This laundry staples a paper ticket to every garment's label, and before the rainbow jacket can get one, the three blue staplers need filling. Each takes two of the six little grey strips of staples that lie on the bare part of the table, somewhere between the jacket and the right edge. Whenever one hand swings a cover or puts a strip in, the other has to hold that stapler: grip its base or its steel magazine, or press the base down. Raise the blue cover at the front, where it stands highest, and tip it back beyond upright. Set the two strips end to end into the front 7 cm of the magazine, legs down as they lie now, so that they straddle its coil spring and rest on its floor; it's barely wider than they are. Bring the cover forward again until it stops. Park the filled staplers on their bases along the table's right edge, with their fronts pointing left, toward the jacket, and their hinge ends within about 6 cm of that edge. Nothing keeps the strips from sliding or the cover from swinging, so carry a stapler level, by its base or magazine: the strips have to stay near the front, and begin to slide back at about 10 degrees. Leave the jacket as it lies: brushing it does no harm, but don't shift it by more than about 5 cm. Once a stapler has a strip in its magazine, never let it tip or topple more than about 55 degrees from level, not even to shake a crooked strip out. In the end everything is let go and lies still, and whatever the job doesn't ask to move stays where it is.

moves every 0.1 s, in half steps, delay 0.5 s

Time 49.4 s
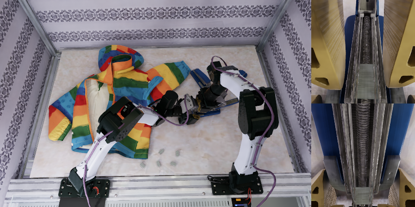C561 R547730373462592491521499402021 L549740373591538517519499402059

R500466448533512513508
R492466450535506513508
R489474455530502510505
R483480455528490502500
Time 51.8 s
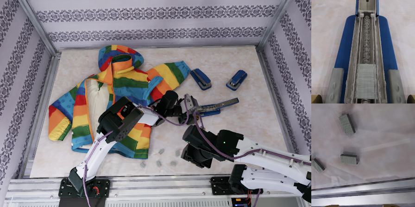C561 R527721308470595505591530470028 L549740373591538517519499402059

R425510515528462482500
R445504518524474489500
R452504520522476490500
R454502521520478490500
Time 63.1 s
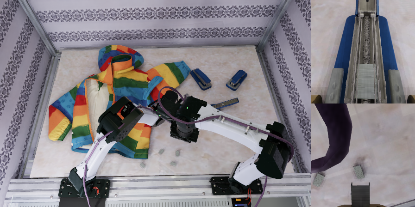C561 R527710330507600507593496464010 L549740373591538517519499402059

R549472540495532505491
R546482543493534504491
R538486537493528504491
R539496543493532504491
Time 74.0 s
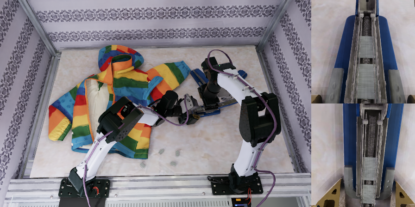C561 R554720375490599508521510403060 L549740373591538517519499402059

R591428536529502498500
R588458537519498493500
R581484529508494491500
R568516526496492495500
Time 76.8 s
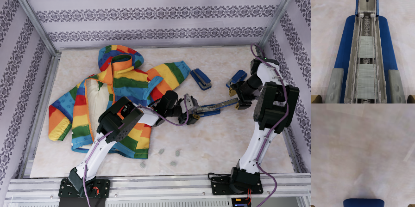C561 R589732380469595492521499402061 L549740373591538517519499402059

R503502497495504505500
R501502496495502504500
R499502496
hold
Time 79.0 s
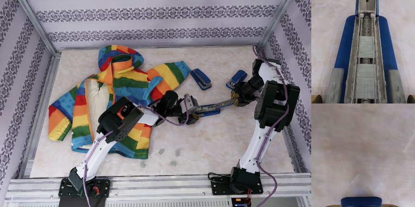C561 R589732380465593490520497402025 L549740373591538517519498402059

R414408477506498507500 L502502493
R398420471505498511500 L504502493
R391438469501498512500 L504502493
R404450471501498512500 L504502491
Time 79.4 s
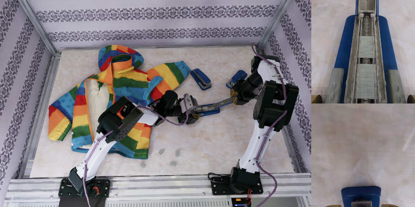C561 R587728381468594489518494402026 L548740374591538518520498402059

R393464468502498514500 L504502491
R386480466500500515500 L506502490502506501490
R404486469500500515500 L506502490
R399504468500498515500 L506502490
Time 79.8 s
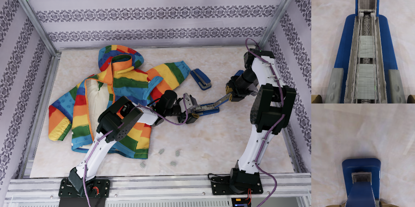C561 R579720380471595491518496402026 L548740374591538518521498402059

R400522470500500515500 L506502490
R418520474499500513500 L506502490
R420536475497500511500 L506502490
R431548476498504509500 L506502490
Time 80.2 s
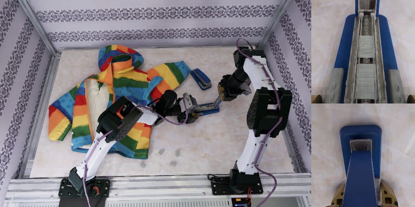C561 R567717378471595492519497402026 L548740374591538518521498402059

R445544480498506509500 L506502490
R461550486499506504500 L504502491
R476548488 L504502493
R480554489 L504502493
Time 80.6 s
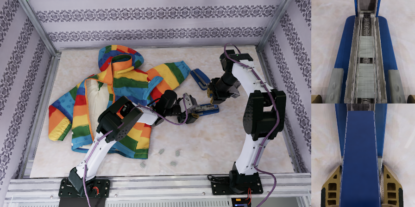C561 R557720376469595491521498402025 L548740374591538518520499402059

R485552490 L504502493
R491550492 L504502493
R498548492 L505502495
R500548494 L505502495
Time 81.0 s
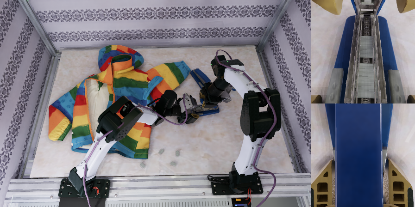C561 R550726374465593491520498402025 L548740374591538517519499402059

R502550493 L505502495
R505552495 L505502495
R507552494 L505502495
R509550493500500494500 L505502495
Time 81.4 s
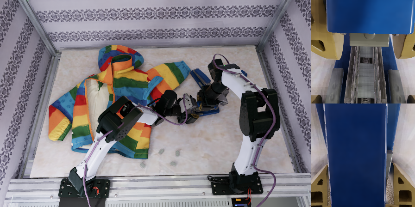C561 R548730374464593492519499402025 L548740374591538517519500402059

R509544493500500494500 L503502495
R511538495502498493500 L505502495
R511534495500498492500 L505502495
R511532495500498492500 L505502495
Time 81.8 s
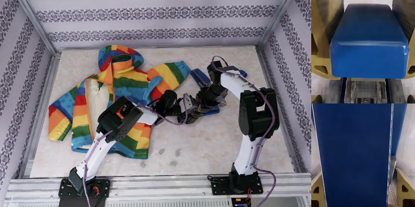C561 R547732374462592491519498402025 L548740374591538517519499402059

R513530494502498491500 L505502495
R513528494502498491500 L505502495
R513526494502498491500 L505502495
R513524494502498491500 L505502495
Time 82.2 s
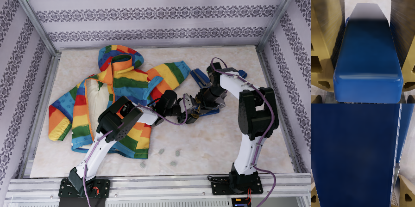C561 R546734373461592491519498402025 L548740374591538517519499402059

R513528494500498492500 L503502495
R513530494500498492500 L503502495
R512532492500498492500 L503502495
R514532490497498490500 L505502495
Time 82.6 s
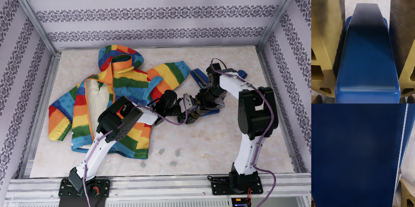C561 R546735373461592491519499402025 L548740374591538517519499402059

R514532492497498490500 L505502495
R514532492497498490500 L505502495
R514532492497498490500 L505502495
R514532492497498490500 L505502495
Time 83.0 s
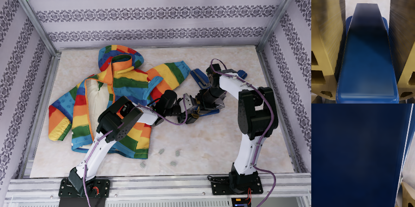C561 R546736373461592492518499402025 L548740374591538517519499402059

R514532492497498490500 L505502495
R514532492497498490500 L505502495
R514532492497498490500 L505502495
R511516495497498490525 L503502495
R510498497497498490525 L505502495
R520484503499498484540 L505502495
R532472503502498477534 L503502495
R543468504504498470522 L505502495501500502527
R546460501503496468500 L505502495501500502527
R543466504506498463500 L480486497501500502518
R537474504507498459500 L452472505
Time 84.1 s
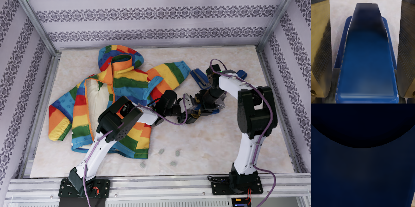C561 R548737374465593493519499402058 L548740373591538517519499402059

R527492501508500462500 L430456501499494502500
R516504499507500467500 L420440502
R512504499506504477500 L439438513501494498500
R508516500504506486500 L451426518502494493500
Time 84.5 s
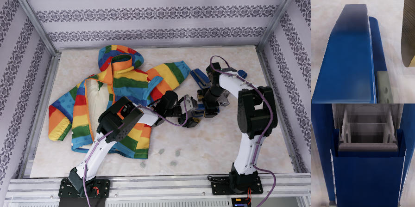C561 R555737376480598494521498402079 L549740371592538514516499401084

R504526499502506493500 L458416520506494490500
R500520500501506498500 L469416521507494490500
R496510501502506499500 L484418525509494487500
R496502501502506499500 L502420530513494486500
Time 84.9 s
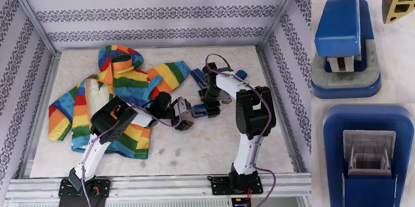C561 R558738376497600497524497403079 L538740367589543512515497401084

R496502501502506499500 L507420531514494484500
R496502499502506499500 L509420531514494484500
R496502499502506499500 L509420531514494484500
R496500499502506499500 L508422529514494484500
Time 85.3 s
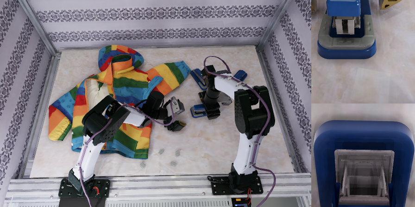C561 R559741376500600497524497403079 L531739366588546511515493401084

R496496499502506499500 L510424528516496485500
R496498499502506499460 L512436521516496485500
R496498501502506499460 L513458515514498490500
R497496497500506500478 L510478512510498493500
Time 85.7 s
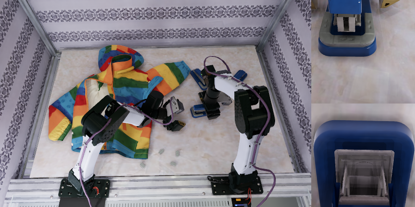C561 R559741376500600497524497403079 L531739366588547511516493402084

R491492492498506499485 L509490508507500496500
R494492493498506499485 L507492509
R496494493498506499485 L505496505
R496494493498506499490 L504498505
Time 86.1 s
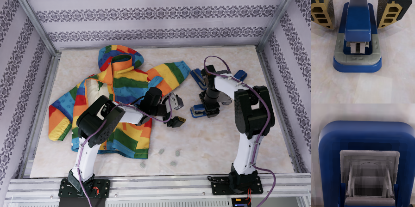C561 R559741377500600499524499403056 L531731369590542514517496402084

R496494493498506499490 L503500503
R496468493498506499490 L503500503
R496442493 L503502503
R519436478498508501490
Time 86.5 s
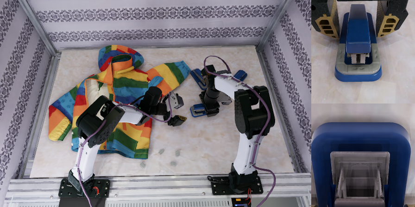C561 R559741377500600499524499403056 L532730369591540515517498402084

R541432468502508501490 L501504502
R563438453504510501490 L500506500
R577442441505510503490 L499508498
R571450449505506503490 L499508498
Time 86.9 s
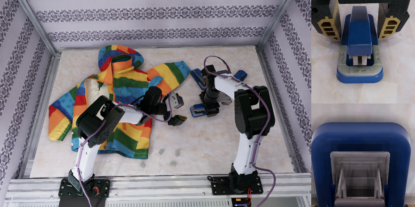C561 R559741376501600497523497403056 L532729370591539516518498402084

R565458450504504501490 L499508498
R564464448507502502490 L499508498
R559464452507502502490 L499508498
R565462457509502502490 L499506498
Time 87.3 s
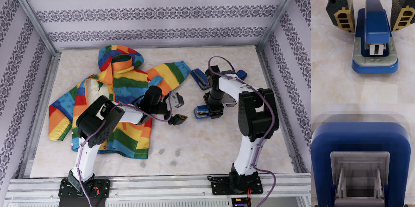C561 R566738370501600495518495402056 L532729370591539516518499402084

R564464461511500501490 L498506501
R559466460511500501490 L498506501
R561468460511500501490 L499506498
R564468461513500501490 L499506498
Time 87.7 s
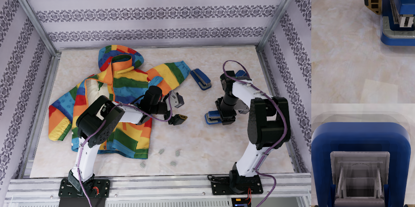C561 R578737361500600493513493401056 L532729370591539516518499402084

R560470464510500499490 L499506498
R562472462510500499490 L500506500
R564474461510498499490 L499506498
R559474460510498499490
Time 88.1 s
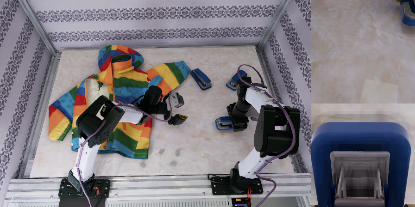C561 R588736354500600493509493401056 L532729370591539516518499402084

R561474460512498499490
R563474459512498497490
R558474463512498497490
R557476465512498497490
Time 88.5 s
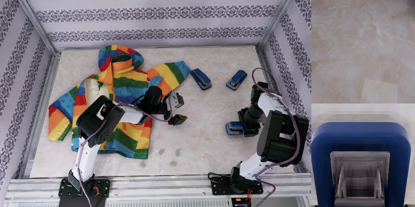C561 R599736346499600493505493400056 L532729370591539516518499402084

R552478471512496497490
R548478472511496495490
R542478480511496495490
R524478491511494495490
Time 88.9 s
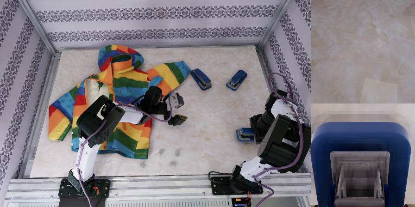C561 R609736338498600493501494400056 L532729370591539516518499402084

R515488500509494495490
R506496507509494495490
R506502507509496495490
R504504507509498495490
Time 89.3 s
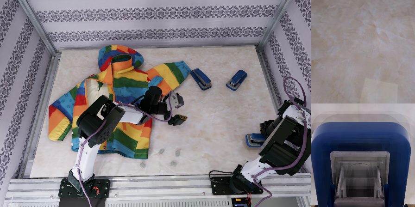C561 R617736333497600494499494400056 L532729370591539516518499402084

R506504507509500495490
R507504509507500496490
R507506509507500496490
R507506509507500496490
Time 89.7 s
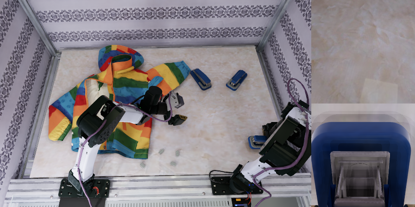C561 R618737332498600495501495400056 L532729370591539516518499402084

R504502507506500498490
R506494507506500498490
R507492509506500498490
R507490509507500496490
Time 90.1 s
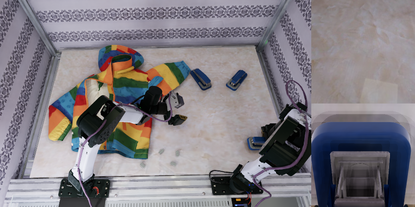C561 R618739332498600496502496400056 L532729370591539516518499402084

R507488509507500496490
R504488507506500498490
R504490505
R504490505
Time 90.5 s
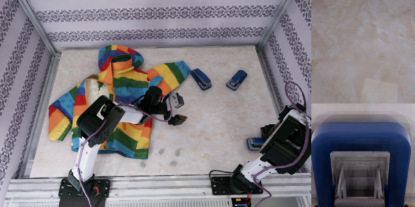C561 R618741332498600495502495400056 L532729370591539516518499402084

R502490506
R502490506
R500490506
R500492506
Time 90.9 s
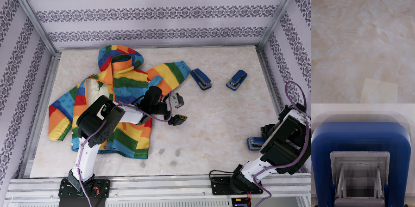C561 R618741332499600496502496400056 L532729370591539516518499402084

R501494504
R499496502
R501498502
hold
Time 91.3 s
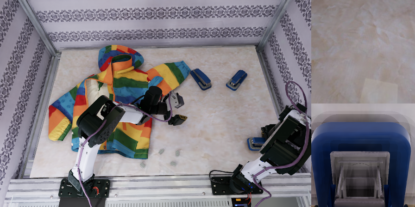C561 R619740332499600497502497400056 L532729370591539516518499402084

hold
hold
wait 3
R498508499
R498516499
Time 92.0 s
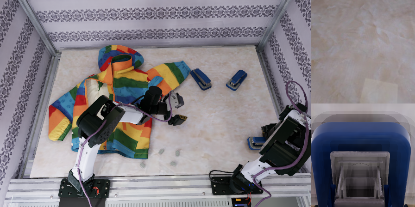C561 R619739333500600498502498400056 L532729370591539516518499402084

R498516499
R498516499
R498516499500500500519
R498516499500500500519
R498516499500500500515
R496516495
R494514493
R496510495
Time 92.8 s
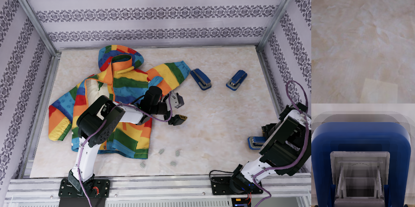C561 R619739333500600498502498400059 L532729370591539516518499402084

R497470497
R498432499
R474396505498492499500
R454368515500482494500
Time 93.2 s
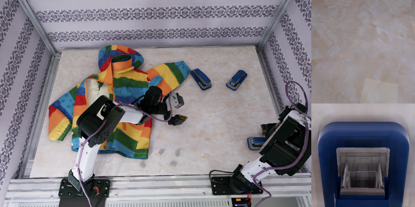C561 R619740333501600499502499400073 L532729370591539516518499402084

R428364525500474492500
R412372525496474493500
R413386531492476494506
R421392535491480490506
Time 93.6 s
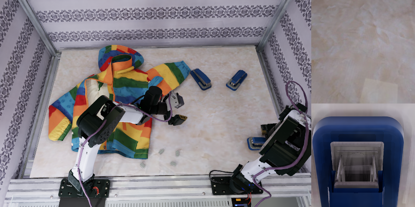C561 R619736333500600498502498400073 L532729370591539516518499402084

R438408538490484488500
R451426539490488488500
R462446536488490489500
R480466516489496491500
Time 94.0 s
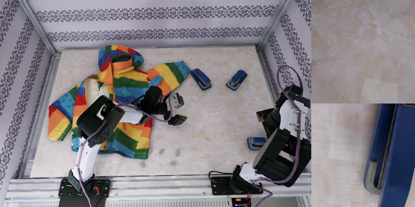C561 R607717343504600504521503402076 L532729370591539516518499402084

R482466526491494490500
R484464538492492488500
R475460559496488487500
R476466567498486486500
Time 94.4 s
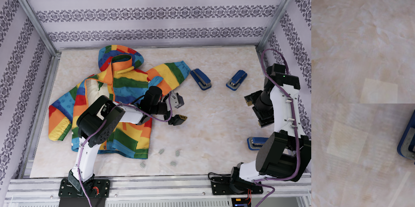C561 R597705354506600506534503406079 L532729370591539516518499402084

R482472568496486487500
R487476570496486487500
R496482543497490488500
R497488542496488487500
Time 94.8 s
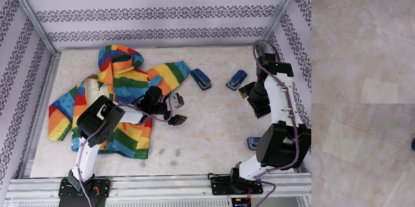C561 R592701362508600506541502409079 L532729370591539516518499402084

R502492549496484487500
R499494575500478485500
R500498552497482488500
R504504549496482487500
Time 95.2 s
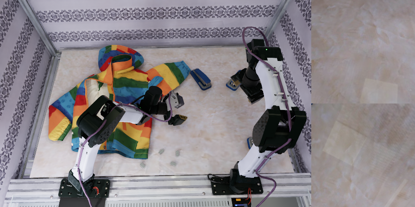C561 R588699376510599508547502412079 L532729370591539516518499402084

R510506555498480486500
R510510572500476485500
R516524577500474485500
R521530573500474485500
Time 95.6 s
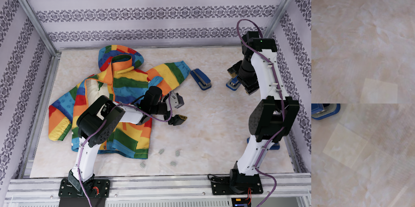C561 R588700386512599509553502415079 L532730370591539516518499402084

R527532573502474485500
R536536575506476486500
R541536570506476486500
R545532562507480488500
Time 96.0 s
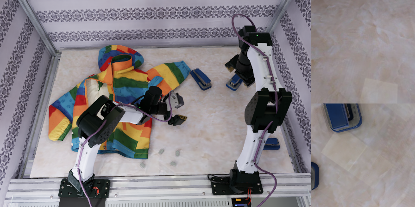C561 R589703397513598512560501420079 L532730370591539516518499402084

R545524556509484487500
R535512542509488489500
R529508535509488489500
R526508534507490490500
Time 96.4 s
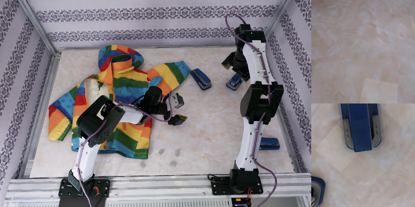C561 R590711406514598512570499428079 L532730370591539516518499402084

R528514532506492490500
R529516527504494491500
R528512525506494492500
R528506525508494491500
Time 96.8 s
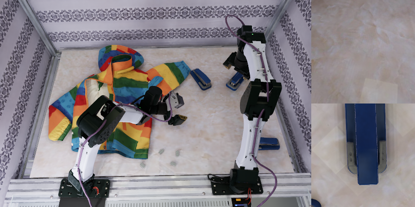C561 R594715411515598515574499433079 L532730370591539516518499402084

R526506526508496491500
R525512522504496493500
R519512517502496493500
R516512514500498494500
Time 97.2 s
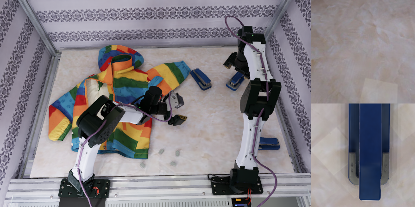C561 R596718413515598515577498436079 L532730370591539516518499402084

R514506513502498493500
R514502513503500495500
R514500513505500495500
R514500513503500495500
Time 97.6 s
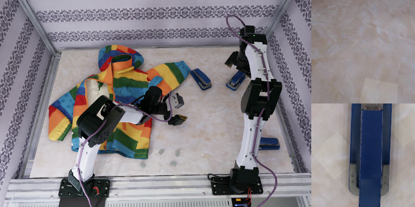C561 R598718415515597518578499438079 L532730370591539516518499402084

R513500511503500495500
R510500507
R507498502
R503496503
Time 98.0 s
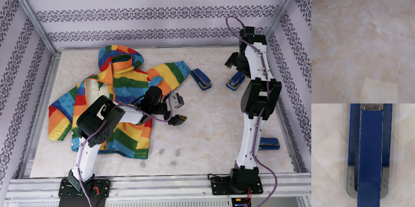C561 R598719416515597518579499438079 L532730370591539516518499402084

R503496503
hold
hold
hold
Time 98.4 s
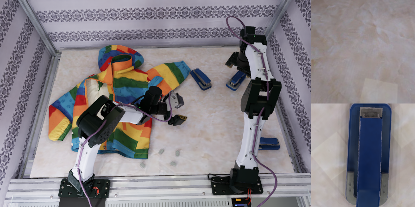C561 R599720417517597518579498438079 L532730370591539516518499402084

hold
hold
hold
hold
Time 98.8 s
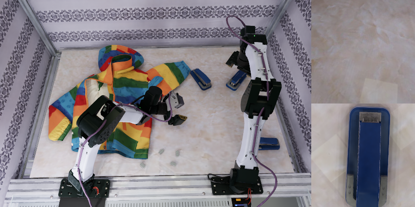C561 R600719417518597519579498438079 L532730370591539516518499402084

R512524505500504500500
R524550512500506500500
R532574518500508500500
R532586518498508501500
R522580512496506501500
R512566511
R505552509
R504546505
R503544503
R502542499
